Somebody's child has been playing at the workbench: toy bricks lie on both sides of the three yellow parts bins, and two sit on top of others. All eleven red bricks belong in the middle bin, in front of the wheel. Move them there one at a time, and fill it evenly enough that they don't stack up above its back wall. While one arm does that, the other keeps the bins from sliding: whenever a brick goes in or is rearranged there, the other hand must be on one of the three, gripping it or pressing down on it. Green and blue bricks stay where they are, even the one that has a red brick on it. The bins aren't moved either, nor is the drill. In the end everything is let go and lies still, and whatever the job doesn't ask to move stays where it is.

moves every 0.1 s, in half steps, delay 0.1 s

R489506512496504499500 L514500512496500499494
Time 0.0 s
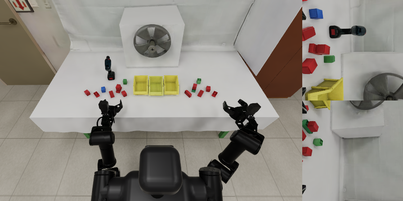C551 R625686402485501599599507515102e597740308 L430706420502509600600499498102e434751304

R480512525491506499500 L525498524493500500494
R451522554483510496488 L557492551484500501477
R436534575477518494488 L581494573476500500479e525440605
R413538591475518495480 L604482586474502499465e539418616
R412542597473520496486 L602482592472502502475
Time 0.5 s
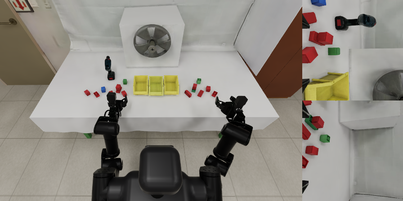C551 R616692414499515599600505501091e592737316 L442708431500525597600499500077e438743318

R408542599478520497481 L598482584474504502469
R406542598479520498487 L586482573477502501480
R406544598474520502482 L551490549484500501483
R409544598468520505487 L533490533490500500491
R417540586464516507484 L516496516496500499495
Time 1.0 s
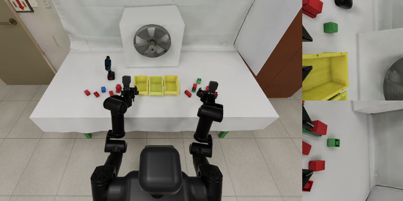C551 R598702437519534592598502479067e572729333 L461705448501542591600500499042e445724337

R425534574463514508490 L505496506
R456524550473512508492
R469520535477508509500 Le473496501
R484512516487502505500 Le473496501
R495504504 L491500503
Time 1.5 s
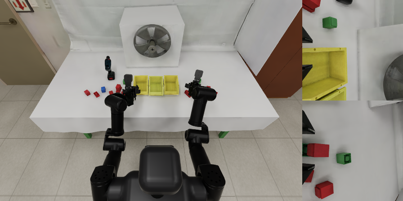C551 R584710453528559576594499466050e563706346 L464705449502544590600499498037e443721339

hold
hold
hold
hold
hold
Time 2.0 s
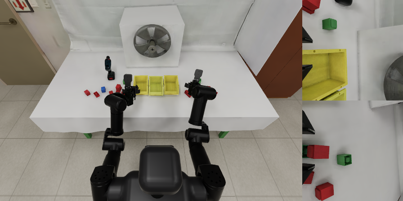C551 R583710454527560575594500466050e563705346 L463705450501544590600500499037e442720339

hold
hold
hold
R507510507500502500500 L499508504494498501500
R513520516500504500500 L499516509487498501500
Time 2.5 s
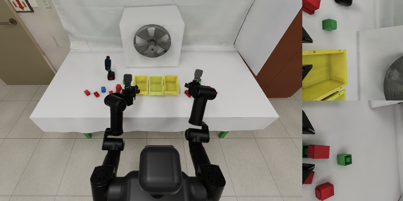C551 R583710454527560575594500466050e564705346 L463705450501545589600500499037e442719340

R520536531 L501534520478498500500
R523546540501504498500e534494499 L497548529474496499500e495444525
R521538529e534492499 L500542524474498499500e487438525
R514528519 L495532518476498500500
R505508511500500500460 L498510511487500501463
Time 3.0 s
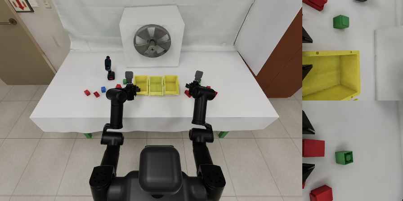C551 R588719461529560574593500463050e569704346 L463714454499560580600500501037e442710344

R501500503500500500460 L503500502496500499463
R502496501501500498462 L503500499500500500476
R499498502500500500470e511498498 L503502499500500500491e487496501
R499498502500500500470e511498498 L503502499500502500491e486496500
R504496501501500498470 L496504499499500502491
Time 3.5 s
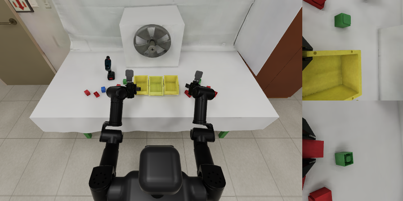C551 R588720462529560574593501463031e570703346 L463715456499564577600499501010e441705346

hold
hold
hold
hold
hold
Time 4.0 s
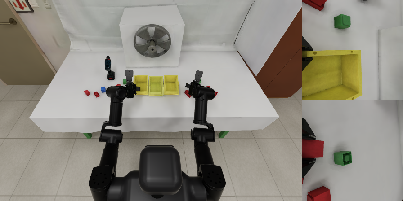C551 R588720462529560575593500464031e571703346 L462715456499564577600500502010e441704346

hold
hold
R498486499
R498468499
R474434502502494501490
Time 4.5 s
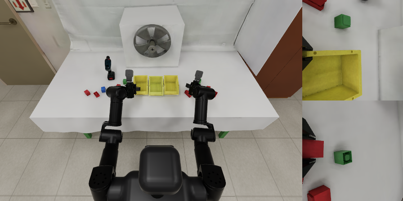C551 R588718462530560574593500463031e571702347 L462715456499564577600500502010e441704346

R453416502502488504490
R414426502503478507490e497460508
R390448502503470509490e497474505
R379476500503468507490
R372486499503466507490
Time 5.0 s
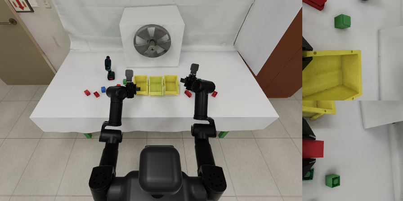C551 R570703462513560579598505480031e569693349 L462715456499564577600500502010e441704346

R366494498502466508490
R371496497502470508490
R369496497501472506490e481484504
R367500499501472506490e479476502
R377502498499476504490
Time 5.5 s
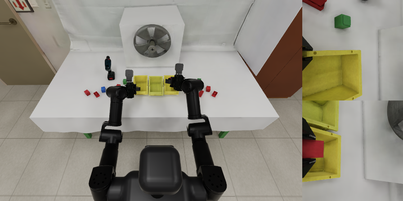C551 R535702462485558580599513509031e563691349 L462715456499564577600500502010e441704346

R373502498499478504490
R380498498499482504490
R405502498499486502490
R441504498499492497490
R467504499501496496490
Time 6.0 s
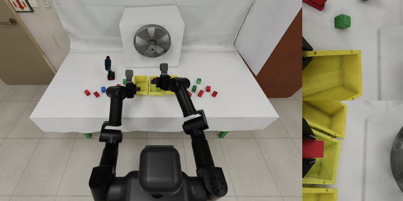C551 R506702462469558576595518525031e556682350 L462715456499564577600500502010e441704346

R484502501
hold
hold
hold
R498496499
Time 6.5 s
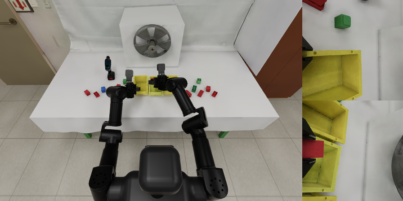C551 R503703462469558575595517526031e555679349 L462715456499564577600500502010e441704346

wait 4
R503510495
R508522491
R508548503
R503560514
R500564514
R500564514
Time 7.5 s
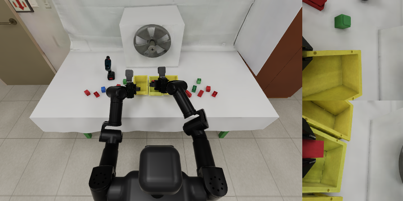C551 R504709462469557576595517526031e557684350 L462715456499564577600500502010e441704346

R499548512
R500538507
R498520503500500500514
R500510500500500500505
Re506492502
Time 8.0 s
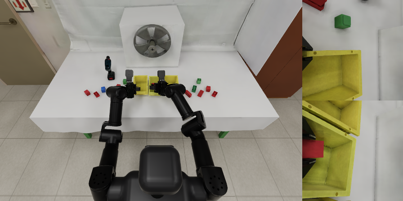C551 R504720465469558576595517526034e555687349 L462715456499564577600500502010e441704346

Re504490501
R506504502
R504504501
hold
hold
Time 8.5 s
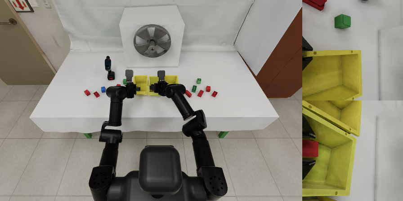C551 R504720465469557576595517526036e556686349 L462715456499564577600500502010e441704346

hold
hold
hold
hold
hold
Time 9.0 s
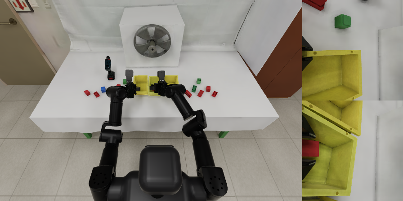C551 R504720465469558576595517526036e556686349 L462715456499564577600500502010e441704346

R499484497
R500466493
R499438487
R501422481
R530428482500504500500
R560446483499508497500
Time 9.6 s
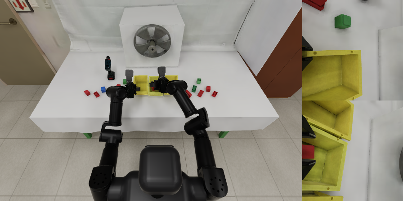C551 R505707462470558576595517525036e560683350 L462715456499564577600500502010e441704346

R595470485499514497500
R605486485501516496500
R617504485503516495505
R616506487505518496505
R622514489508518496506
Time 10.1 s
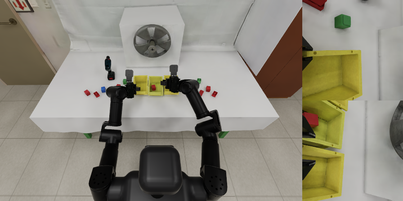C551 R531702458483558580599512512038e577688348 L462715456499564577600500502010e441704346

R619514489511518495500
R626518489506518495500
R624518488503516495500
R627518488503518495500
R627520488505516493500
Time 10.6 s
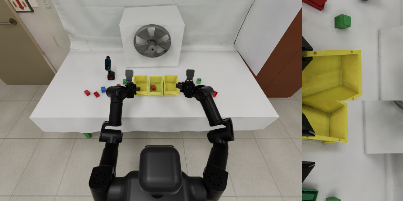C551 R563706455499553585600507497042e595696340 L462715456499564577600500502010e441704346

R629522489497514493505
R630524487491514496505e531500480
R632524488488514499500e523494484
R630526487487514501500
R619524489489512498500
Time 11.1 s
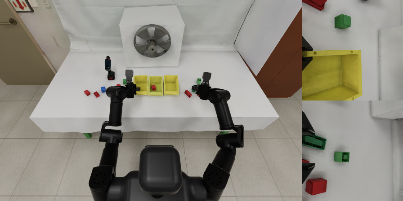C551 R595712452512557581599502484047e605697334 L462715456499564577600500502010e441704346

R603520491492508497500
R571518493494506498500
R549512492496506499500
R519508496
R508504498
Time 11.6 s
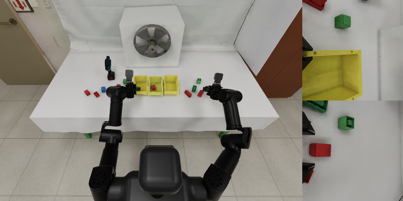C551 R615715450517561577598500478047e609693332 L462715456499564577600500502010e441704346

hold
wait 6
R502512511
R503522524
R504536537
R506544548
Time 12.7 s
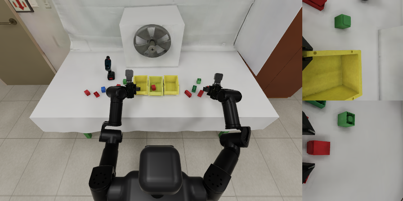C551 R616719454517562577598500478047e607692334 L462715456499564577600500502010e441704346

R507538536
R506526523
R507510512500502500460
R501504503500502500460
R500498500500502500465
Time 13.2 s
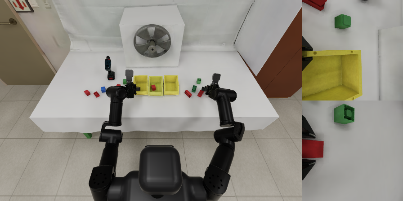C551 R617726460518562577597500478033e600690339 L462715456499564577600500502010e441704346

R499498502502500501470
R499498502502500501470
R500498500500500500470
hold
hold
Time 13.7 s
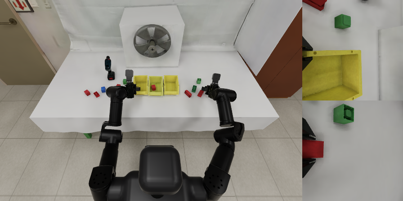C551 R617725461518562577597500477031e600690339 L462715456499564577600500502010e441704346

hold
hold
R496486499
R491468499
R450448499502492501490
R409440498503486502490
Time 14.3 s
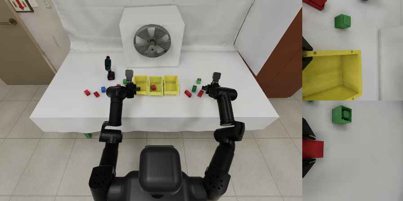C551 R615722460518562576597500478031e599689339 L462715456499564577600500502010e441704346

R381440496502482504490
R371446494502482504490
R364448494507480505490
R362452493509480504490
R363460491512482503490e464536514
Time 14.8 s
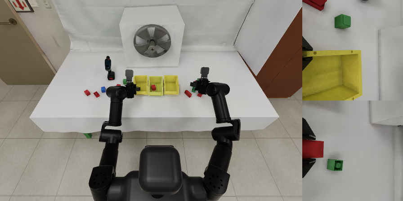C551 R585707458504560580600503492031e596689341 L462715456499564577600500502010e441704346

R360462492514482505490e458540515
R359470490513482506490
R359474490511482505490
R357484489505484503490
R357490489501484503490
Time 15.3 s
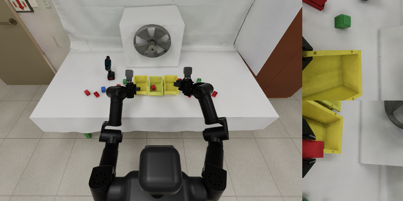C551 R550700456490552585600506508031e585696344 L462715456499564577600500502010e441704346

R354498490494484501490
R359504490488486499490
R367508489487488501490
R381512489488490499490
R420512493489494498490
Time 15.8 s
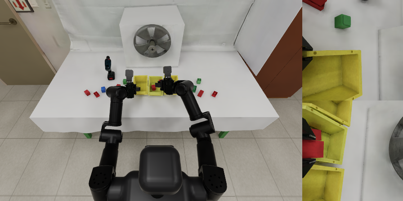C551 R515700454479557579598508519031e567691349 L462715456499564577600500502010e441704346

R447506495491496499490
R481504499
R494502498
hold
hold
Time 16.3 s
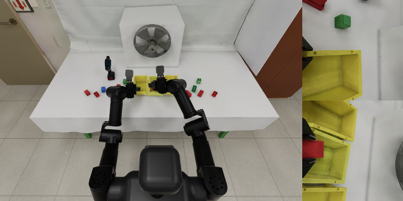C551 R505701453478561576597509521031e559687350 L462715456499564577600500502010e441704346

R502512501
R502524501
R500544500
R499556502
R500560500
R500556500e524528497
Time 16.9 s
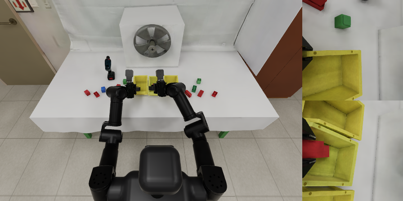C551 R505711453478561576597509521031e560692349 L462715456499564577600500502010e441704346

R497542508e517508500
R502532518500500500490
R497512529501500506490
R494504537500500507490
R494498540500500507490
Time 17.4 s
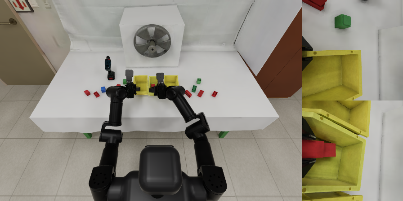C551 R505719458476561576597512521031e560692349 L462715456499564577600500502010e441704346

R494498540500500507490
R496500531
R497502522501502503490
R509512511499502497490
R510526500496500495490
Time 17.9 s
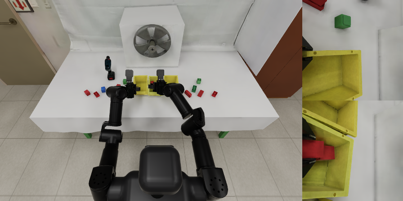C551 R503719465472559576596518522031e553682349 L462715456499564577600500502010e441704346

R503514499497500498514
R500502500498500499505
hold
hold
hold
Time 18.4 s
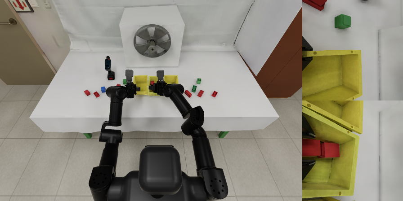C551 R504721465473561575596517521036e552681349 L462715456499564577600500502010e441704346

hold
hold
hold
hold
hold
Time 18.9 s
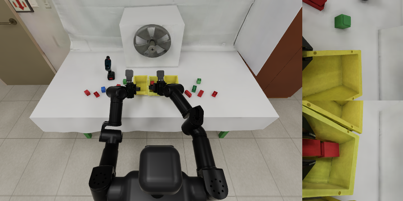C551 R504721465473561575596517521036e552680349 L462715456499564577600500502010e441704346

R500490500
R501482498500502500500
R514480497506512492474
R524484497509522487474
R526494498509526484473
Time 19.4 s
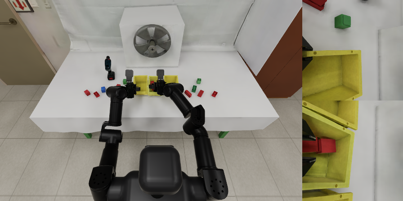C551 R507718465481559578598512515021e554680349 L462715456499564577600500502010e441704346

R526500498510528482486
R516512499506520487500
R508524498503512492500
R506524502501506496500
R500524500
